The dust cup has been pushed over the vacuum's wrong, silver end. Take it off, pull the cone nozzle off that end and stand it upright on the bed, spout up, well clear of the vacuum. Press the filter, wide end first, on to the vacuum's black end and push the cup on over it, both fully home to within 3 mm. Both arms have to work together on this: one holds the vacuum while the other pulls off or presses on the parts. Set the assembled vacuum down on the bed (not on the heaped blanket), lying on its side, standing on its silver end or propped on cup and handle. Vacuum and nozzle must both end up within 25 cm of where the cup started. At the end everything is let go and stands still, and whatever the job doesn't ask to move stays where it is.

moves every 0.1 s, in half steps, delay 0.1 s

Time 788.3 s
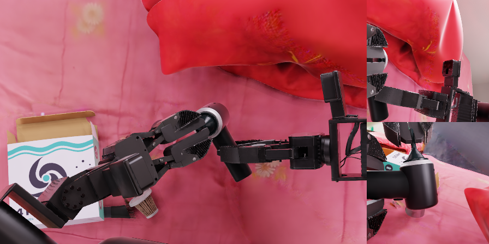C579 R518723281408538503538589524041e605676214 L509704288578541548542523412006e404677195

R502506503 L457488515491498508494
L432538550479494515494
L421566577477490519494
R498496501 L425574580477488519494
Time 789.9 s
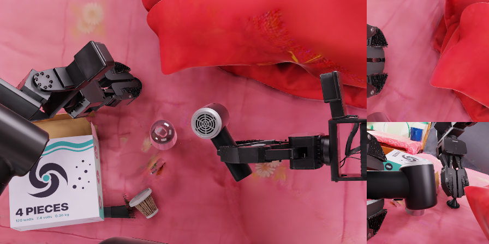C579 R518724281408539504539589524041e605676214 L477743318556576533549501413006e408678224

hold
hold
L497502499500500500540
L497502499500500500540
L487476494500498500540
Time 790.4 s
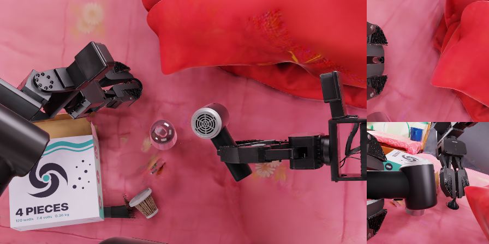C579 R518724281408539504539589524041e606675214 L477743318556576533549501413030e407677224

L478448488500498500524
R505500504513490490490e524480520 L481436462499522510512
R511502510526478481490e536470534 L489440434496546519505
R515500517543464471490 L504466422495564526500
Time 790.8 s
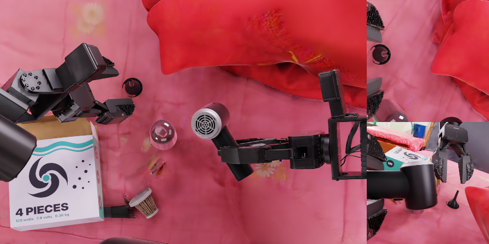C579 R520725283412548500544581540041e610671218 L473732307554582519530502405053e400671227

R515500517553456464490 L514488421497570530500
R514496519558452461490 L518500416496572531500
R514496515558452461490 L518500416494572532500
R512498511563460461490 L517500418494574532500
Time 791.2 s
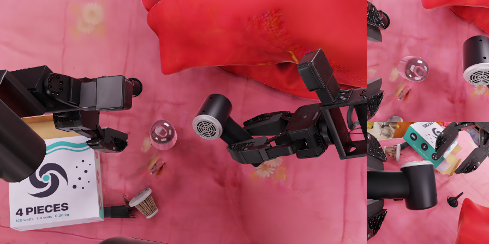C579 R525726287427569499544548576041e617664225 L476732292540591494486499401053e396663236

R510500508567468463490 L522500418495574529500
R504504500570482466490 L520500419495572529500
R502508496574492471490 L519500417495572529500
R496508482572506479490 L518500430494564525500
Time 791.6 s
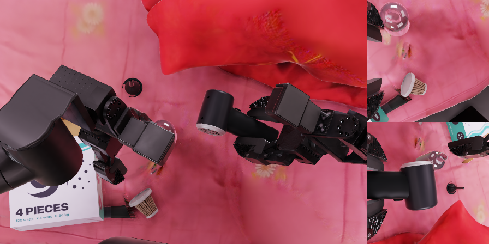C579 R528726293447578532539489592041e622657222 L480732275511596475440487421053e402659248

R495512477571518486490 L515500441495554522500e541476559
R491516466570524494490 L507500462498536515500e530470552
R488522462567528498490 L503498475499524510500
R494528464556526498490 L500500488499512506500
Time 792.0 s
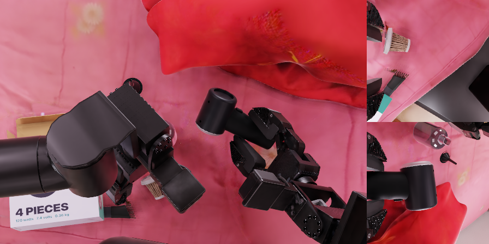C579 R527725293462548579551440561041e620659209 L482732266493596472423477440053e408656257

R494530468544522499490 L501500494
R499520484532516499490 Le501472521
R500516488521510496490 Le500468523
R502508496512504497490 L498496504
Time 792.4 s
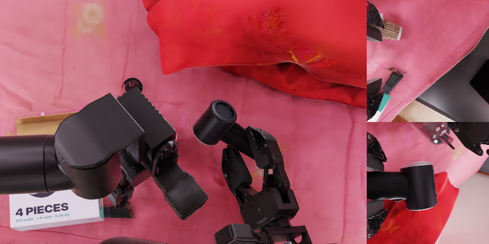C579 R527729289473527592556426538041e612668200 L482732266492596472422477442053e409654259

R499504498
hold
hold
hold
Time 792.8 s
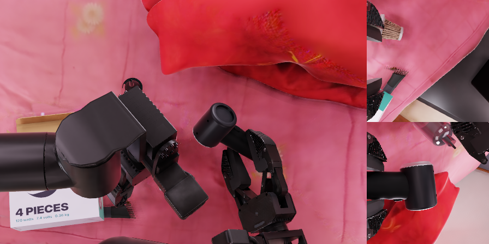C579 R527729289473526593556426537041e611669199 L482732266492596472422476442053e409652260

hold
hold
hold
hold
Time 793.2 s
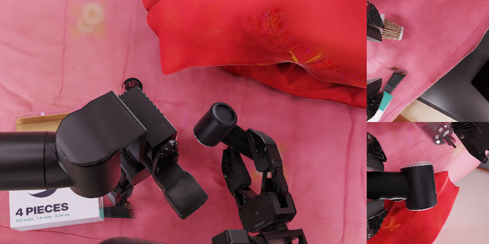C579 R527729289473526593556426537041e611669199 L482732266492596472422476442053e409652260

L511510507505510492500
L524518516508520483500
L532534525513532475500
L540548530517540471500
L527560516512528481500
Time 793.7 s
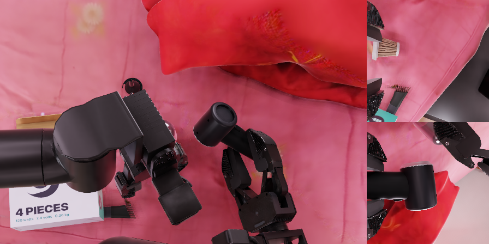C579 R527729289473526593556426537041e611669199 L490738270504598482408497460053e409652260

L511564503506514491500
L505554492501506497500
L501542490
L500528496
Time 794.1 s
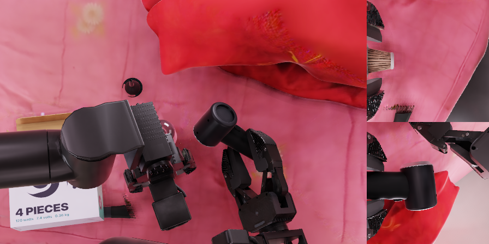C579 R527729289473526593556426537041e611669199 L492748271507598484406501466053e410655259

L500520496
L499510498
L500504500
hold
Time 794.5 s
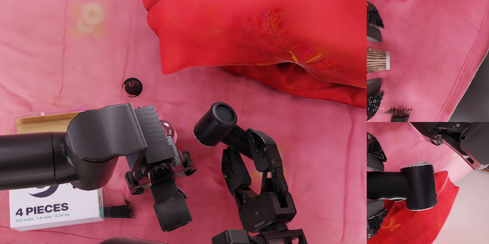C579 R527729289473526593556426537041e611669199 L492751270507598483406501466053e411656259

hold
L498500501500500500460
L498500501500500500460
L498500501500500500460
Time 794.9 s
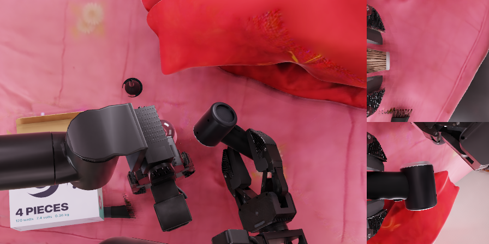C579 R527729289473526593556426537041e611669199 L492751270507598483406501466033e411656259

L498502501500500500468
L498502501500500500468
L498502501500498500468
L498472501
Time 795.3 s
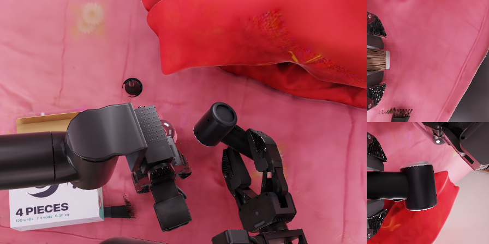C579 R527729289473526593556426537041e611669199 L492751270507598483406501466033e410655259

L498442501
L519400516493484485490
L535380530486466473490
L547374549479450463490
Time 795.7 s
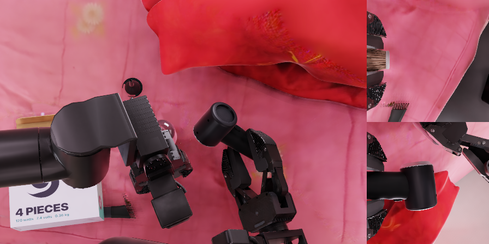C579 R527729289473526593556426537041e611669199 L494734272517596479411506454033e406652257

L555378551474442455490
L553386552473438453490
L552392550471438454490
L554410549471440454490
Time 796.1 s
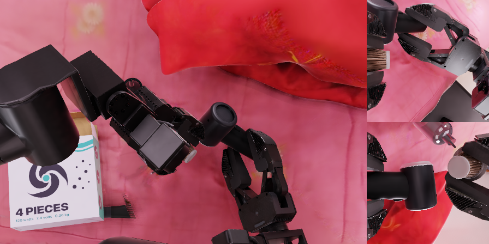C579 R527729289473526593556426537041e611669199 L506711282556580478443517419033e399652251

L552424550471440454490
L550446546469440454490
L550460546469440454490e509562443
L549484545469440454490e521574435
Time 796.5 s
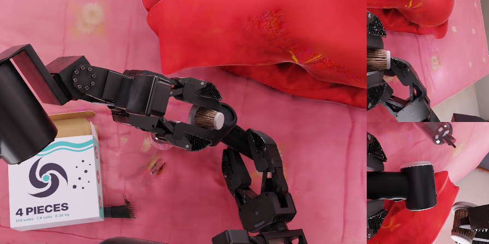C579 R527729289473526593556426537041e611669199 L516699293585553496489510401033e398660242

L554494544469440454490
L550506542469442454490
L551508541468442452490
L533524522475456464490
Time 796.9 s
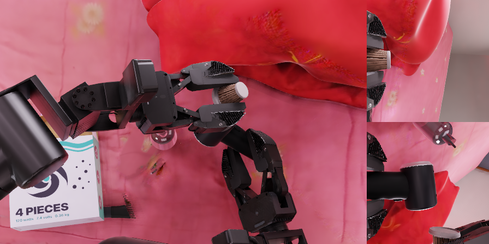C579 R527729289473526593556426537041e611669199 L526699304593525528532486406033e403673229

L514534503482470476490
L497530495490484487490
L494522487497496495490
L495506496
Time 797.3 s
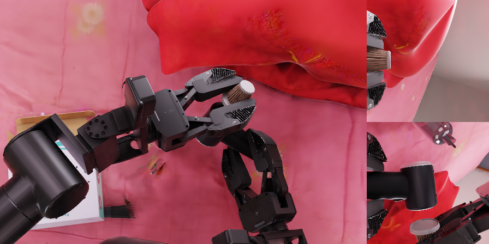C579 R527729289473526593556426537041e611669199 L527705303591517538541475412033e408679220

hold
hold
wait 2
L501504497501502502490
L499510494503504505490
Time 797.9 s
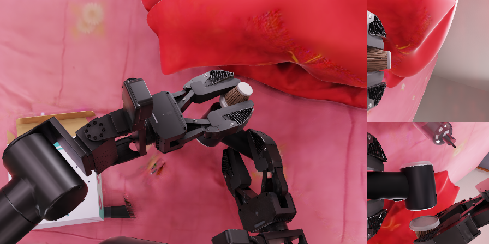C579 R527729289473526593556426537041e611669199 L527706303591518537541476412033e408679220

L495516492
L491520489
L487524487
L486528485
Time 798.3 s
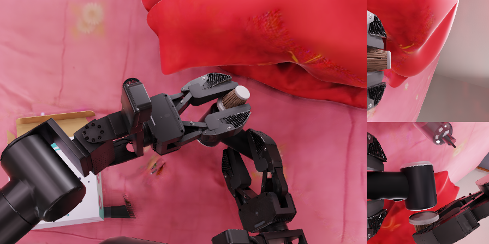C579 R527729289473526593556426537041e611669199 L526708301591518537540478411033e407679219

L483532485
L483534485
L486528490
R505498504 L490524492
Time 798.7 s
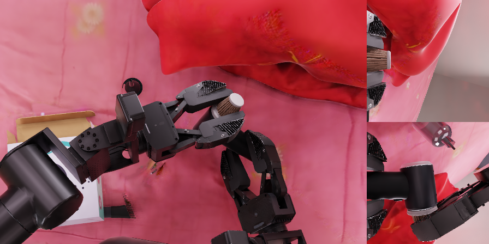C579 R526730288472526592556426538041e611669199 L524710299591517537540478411033e407679217

R506496506 L496514498
R506496506 L501506502
R506494506 L504500507
R503496505 L507494507
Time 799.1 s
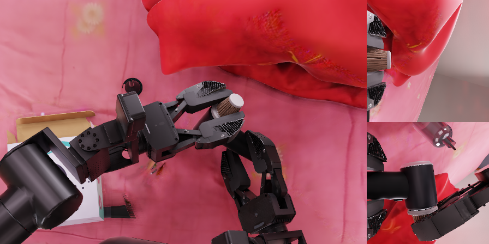C579 R527729289473526593556426537041e611669199 L524710300591518537540478411033e407679217

L503498505
hold
hold
hold
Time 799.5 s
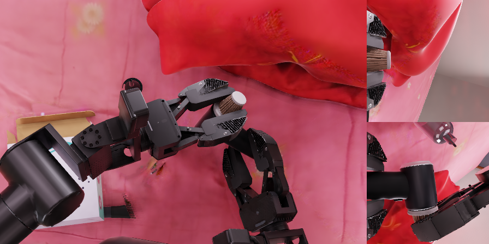C579 R527729289473525593556426536041e611669199 L525710300591519537540478411034e407679218

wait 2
L498500501500500500540
L498500501500500500540
L483478499500500500536
L466454498500500500518
L434466489500500514505
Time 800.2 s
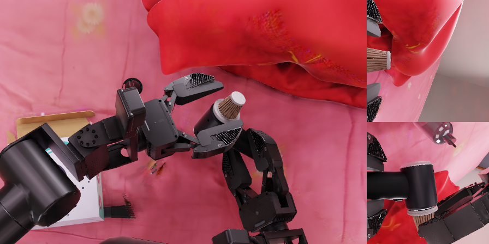C579 R527729289473525593556426536041e611669199 L521706300591519537540477411071e402675217

L412494480497500530500
L406538474496500543500
L413568470495500548500
L415584466494500551500
